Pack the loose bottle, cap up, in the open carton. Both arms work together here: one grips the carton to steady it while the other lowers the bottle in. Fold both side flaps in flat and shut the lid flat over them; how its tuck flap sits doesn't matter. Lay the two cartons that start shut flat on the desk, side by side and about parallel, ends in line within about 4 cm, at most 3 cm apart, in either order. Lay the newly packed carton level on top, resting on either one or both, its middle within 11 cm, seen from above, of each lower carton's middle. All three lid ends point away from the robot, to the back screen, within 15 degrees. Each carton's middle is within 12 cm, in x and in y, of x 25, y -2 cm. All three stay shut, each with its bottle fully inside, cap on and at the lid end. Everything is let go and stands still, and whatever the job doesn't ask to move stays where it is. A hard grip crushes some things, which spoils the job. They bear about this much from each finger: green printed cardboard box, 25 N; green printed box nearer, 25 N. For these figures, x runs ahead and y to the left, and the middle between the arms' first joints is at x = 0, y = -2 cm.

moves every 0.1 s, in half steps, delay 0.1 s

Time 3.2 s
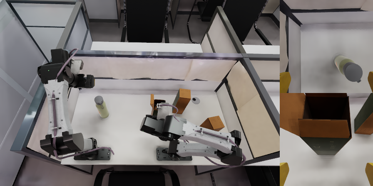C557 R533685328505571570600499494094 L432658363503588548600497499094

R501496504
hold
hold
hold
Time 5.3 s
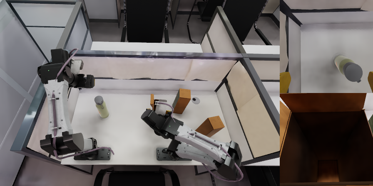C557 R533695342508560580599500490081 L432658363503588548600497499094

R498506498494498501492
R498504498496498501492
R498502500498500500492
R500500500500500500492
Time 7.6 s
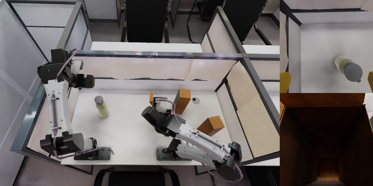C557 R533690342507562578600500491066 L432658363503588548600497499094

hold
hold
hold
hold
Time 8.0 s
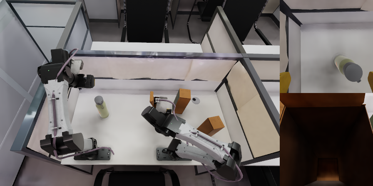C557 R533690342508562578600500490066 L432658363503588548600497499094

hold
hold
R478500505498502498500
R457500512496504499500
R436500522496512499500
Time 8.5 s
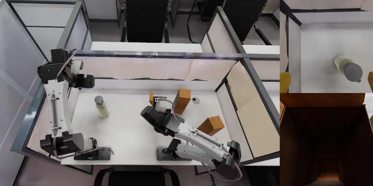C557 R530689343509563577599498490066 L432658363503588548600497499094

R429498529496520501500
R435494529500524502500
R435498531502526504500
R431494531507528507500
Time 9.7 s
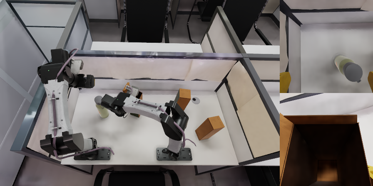C557 R497692359536563569590496457065 L432658363503588548600497499094

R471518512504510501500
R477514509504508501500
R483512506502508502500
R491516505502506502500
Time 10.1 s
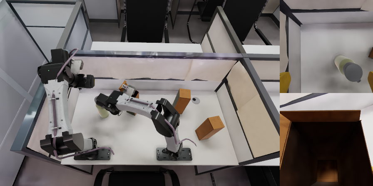C557 R494693361538562569588497453065 L432658363503588548600497499094

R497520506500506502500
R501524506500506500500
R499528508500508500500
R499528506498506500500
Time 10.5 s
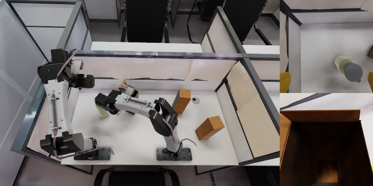C557 R493693362539560569587498452066 L432658363503588548600497499094

R500528502496506501500
R500528500496504501500
R500528500496504501500
R502528500494504501500
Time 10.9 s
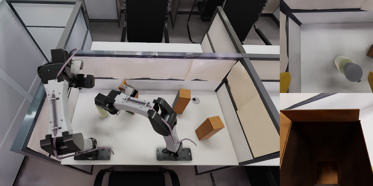C557 R493693363540560570587499451065 L432658363503588548600497499094

R502528500494504501500
R502528500494504501500
R500528498494504501500
R500528498494504501500
R502506498498502502528
R502486498502500504528
R502484498501498504514
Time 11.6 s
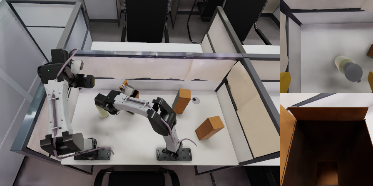C557 R493693363540559570587499450092 L432658363503588548600497499094

R502484500
R497490478499494504500
R490494457497488504500
R484502438493476511500
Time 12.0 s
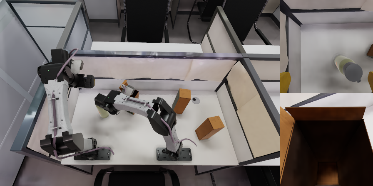C557 R492693361537560571588501453092 L432658363503588548600497499094

R480512420492464517500
R488522421488458518500 L508514483506504499500
R499528428486454514500 L518526465510508499500
R509534444485456508500 L527538446518514498500
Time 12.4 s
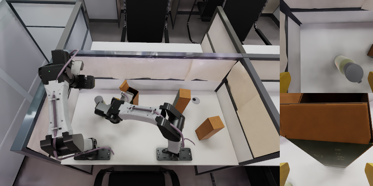C557 R488696351513564576594517469092 L433662360503587549600497498094

R514534456486458504500 L537536441526520499500
R515534462488460502500 L541538440526522499500
R518534471492464501500 L541544442524524497500
R522532479494466501500 L541550446524524497500
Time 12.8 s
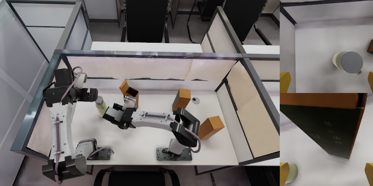C557 R488699347497565576595525483093 L438669351506581559600498491094

R525530487496470499500 L544552448526526497500
R527532488498468500500 L541546454526524497500
R527532490500466502500 L540538463524524497500
R529532488502462500500 L529520478516518498500
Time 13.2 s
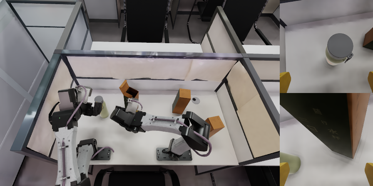C557 R490702347482562576594533495093 L443677342513571569598500481094

R527532488504460499500 L519508491508512499500
R527532488506460497500 L512500500506508499500
R525532489507460495500 L508498501506506499500
R525530491511456493500 L508498501504506499500
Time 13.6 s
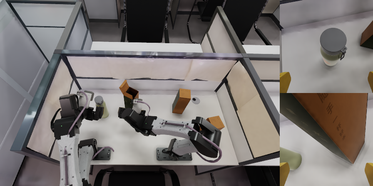C557 R494704349466555576591539512093 L444678341515570570598500479094

R525530493513454492500 L508498501504506499500
R525528493517450490500 L506498501504506499500
R523528493521444487500 L506498499
R521526493524440483500
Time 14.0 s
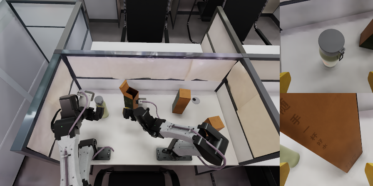C557 R499705352455547576588539528093 L445678342517569571597500477094

R517526492525436479500
R510530487525434477500
R508532483523432475500
R507532479523432477500
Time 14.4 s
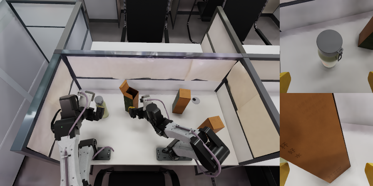C557 R505706357444541571583527550093 L445678341517568571597500476094

R505526477524434481500
R494518471521444487500
R492514467519450490500
R496510468517456494500
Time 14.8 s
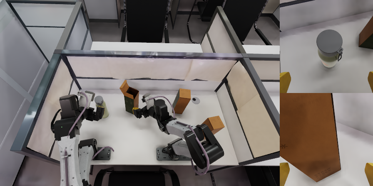C557 R508708359433539563572515568093 L445678341517568571597500476094

R500508472517460494500
R501506474518462496500
R496504472514468498500
R492498473516466498500
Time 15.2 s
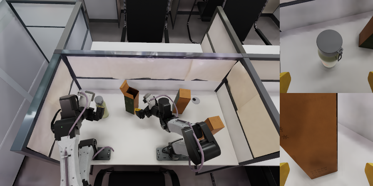C557 R510708359426536557563508577093 L445678341517568571597500476094

R488492473518462500500
R489492477516468500500
R487488479514474502500
R488484483512480502500
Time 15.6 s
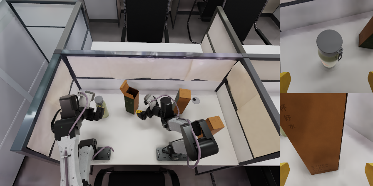C557 R509708358421535551556504583093 L445678341517568571597500476094

R490486487508486503500
R490488487506488503500
R493488489506488503500
R495490491506490501500
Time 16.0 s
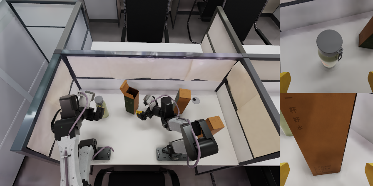C557 R509708357419533549553504585093 L445678341517568571597500476094

R495492495504494501500
R498494496
R500494498
R500496500
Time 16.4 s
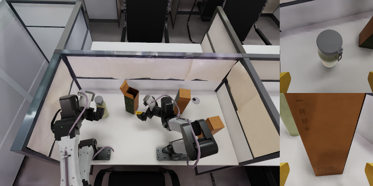C557 R508707356418532547550503586093 L445678341517568571597500476094

hold
hold
hold
R497510506502498502500 L509518519496502501495
R491518511502494502500 L517534536494502499495
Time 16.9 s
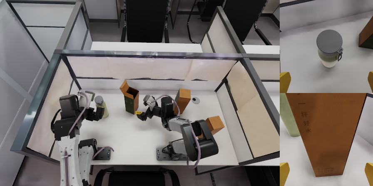C557 R508705357417529548550500587093 L446678343518567572597501475092

R487536510496492502500 L518548546490500499492
R485540510496490502500 L512556549490494497492
R477536507497488504500 L508544543492492499492
R472538502497486504500 L505534536492492499493
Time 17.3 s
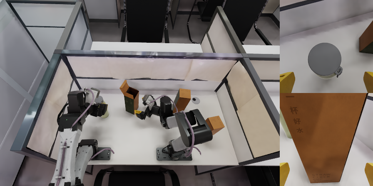C557 R506710360415526545546499589093 L450685352520568570596501471080

R467536498497488504500 L500518532496490499500
R465534496495490505500 L496512531500488500500
R463532497493494505500 L494508519500490500500
R462530501491496505500 L495508507496492501500
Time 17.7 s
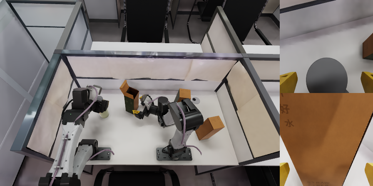C557 R501713362411522541541496591093 L450686356519567571597501474077

R471530510489502505500 L494506503496494499500
R478532519488508504500 L496504502
R490528513488510502495 L498504500498496498495
R495524507488508500495 L498504500498496500495
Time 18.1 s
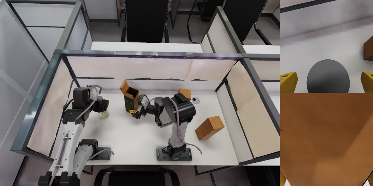C557 R497715364411519541541498591090 L450687357518568571597500475074

R498518502490506499492 L496504501498496500492
R498518500490504497492 L498502500498498500492
R498518498492504497492 L500502500498500500492
R498518498492504497492 L500500500500500500492
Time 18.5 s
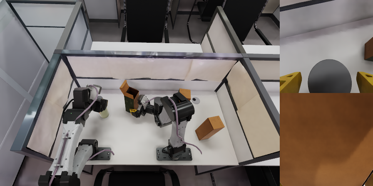C557 R497715364411520541542499591079 L450687357517569571597500476064

R500516498492504499492 L500498500500500500492
R500514498494502499492 L500498500500500500492
R500508498496502499492 L500500500500500500492
R500504498498500500492 L500498500500500500492
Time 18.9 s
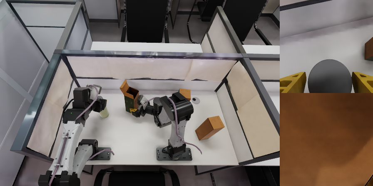C557 R497717364412521542543502590067 L450687357517569571597500476052

R502502498500500500495 L500498500500500500492
L500498500500500500492
L500498500500500500492
L500498500500500500495
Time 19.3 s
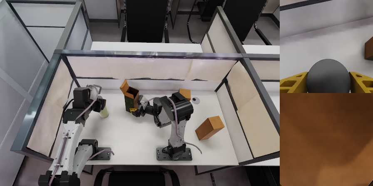C557 R497717364412521542543502590066 L450687357517569571597500476046

R502502498500500500507 L500498500500500500495
L500486502502500500506
L500476502
L501468504
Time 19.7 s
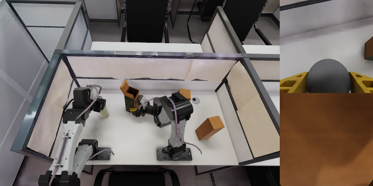C557 R497717364412521542543502590066 L449687356517569570597500476046

L501462506506500499500
L501458508510500499500
L501458508510502499500
L501454508508502499500
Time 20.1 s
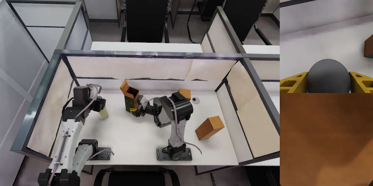C557 R497717364412521542543502590066 L449687356517572568597499477046

L501448508508502499500
L503450508510502501500
L503454510512502500500
L501460510512500500500
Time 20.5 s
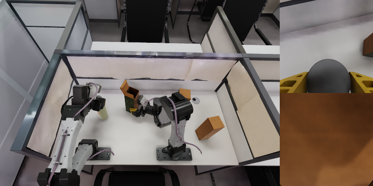C557 R497717364412521542543502590066 L449685356516573567597499477046

L501464508510502499500
L501464508510502499500
L503464510512502498500
L505470507510502499500
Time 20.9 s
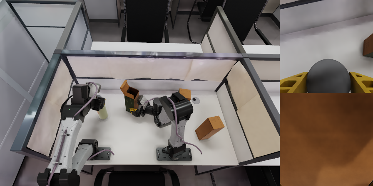C557 R497717364412521542543502590066 L449682356516572568597500477046

L502482504506502499500
L502486504
L502490502
L502496502
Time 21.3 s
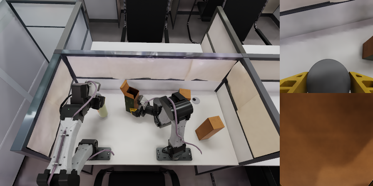C557 R497717364412521542543502590066 L449681357517571569597500477046

hold
hold
hold
hold
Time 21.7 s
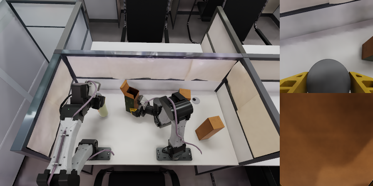C557 R497717364412521542543502590066 L450680357517570569597500476046

R500506500 L512486498
R500510500 L526472495498504500500
R500510500 L539452493496504501500
R500510500 L545448492494502501500
R500510500 L540456495492498501500
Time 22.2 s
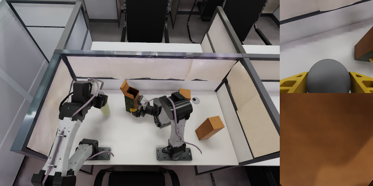C557 R497717364412520542543501590066 L459671355524569568595500467046

R500510500 L537456493492494501500
R500510500 L537456493492494503500
R500510500 L540454495492494503500
R500510500 L540452495494492503500
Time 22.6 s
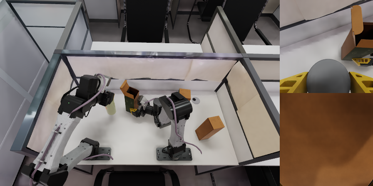C557 R497717364412520542543501590066 L468661353527571565593499462046

R500510500 L540452495495492505500
R500510500 L540456495495492505500
R500510500 L540456495497490504500
R500510500 L542456495497490504500
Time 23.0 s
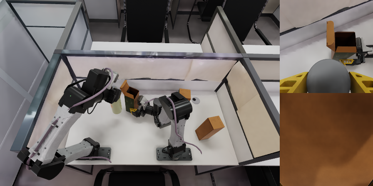C557 R497717364412520542543501590066 L477652350530572563591498459046

R500510500 L542458495497490504500
R500510500 L544458496499490504500
R500510500 L546458494501490506500
R500508500 L546460494501490506500
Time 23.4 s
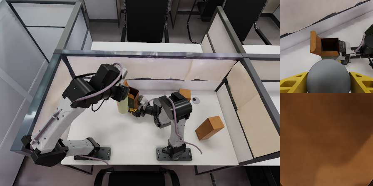C557 R497717364412520542543501590065 L489642346532573560589498455046

R500508500 L542464499503490506500
R500508500 L536472501505488505500
R500508500 L531478502505488505500
R500508500 L525486503505488505500
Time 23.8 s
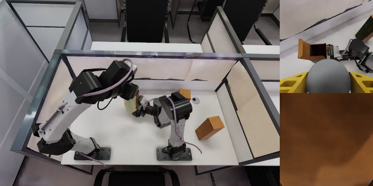C557 R497717364412520542543501590065 L497635344534572561588497453046

R500508500 L517492506503488508500
R500508500 L511496509503488508500
R500508500 L509500509503488508500
R500508500 L507502509505490507500
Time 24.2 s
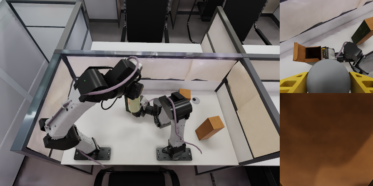C557 R497717364412520542543501590065 L500632343535571561589497454046

R500508500 L505504507505490509500
R500508500 L505504507503490510500
R500508500 L507504509503490510500
R500508500 L505506511503490510500
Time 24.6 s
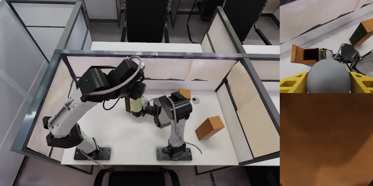C557 R497717364412520542543501590065 L503630342535570562589497454046

R500508500 L502510512503490510500
R500508500 L495512511503490510500
R500508500 L493514511503492510500
R500508500 L493514511503492510500
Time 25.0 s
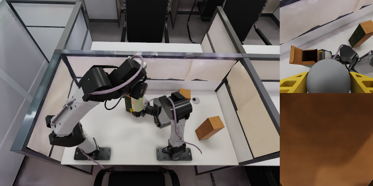C557 R497717364412520542543501590065 L504629342535570562589497454046

R500508500 L493514511503492510500
R500508500 L493514511503492510500
R500508500 L495514509501492510500
R500508500 L497516506499494508500
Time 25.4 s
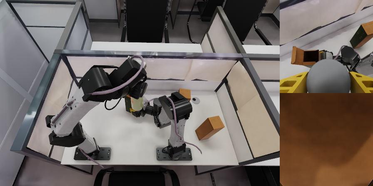C557 R497717364412520542543501590065 L503630343532570564590499456046

R500508500 L499514506499496506500
R500508500 L501508504
R500508500 L500504502
R500508500
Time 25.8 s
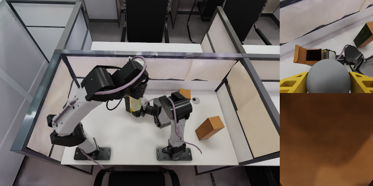C557 R497717364412520542543501590065 L502631344530570565590501457046

R500508500
R500508500
R500508500 L507504521500498500490
R500508500 L514506543500494500490
R500508500 L528510561
R500508500 L537510568500496500490
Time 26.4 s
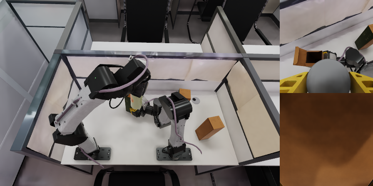C557 R497717364412520542543501590065 L505634351525572565592502462046

R500508500 L534498564
R500508500 L524490559503504496490
R500508500 L500484544503506494490
R500508500 L480482531503508496490
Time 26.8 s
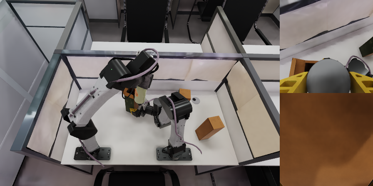C557 R497717364412520542543501590065 L509637360523572565593502464046

R500508500 L470482518503508496490
R500508500 L467484510501510496490
R500508500 L460484505502510498490
R500508500 L458484505502508498490
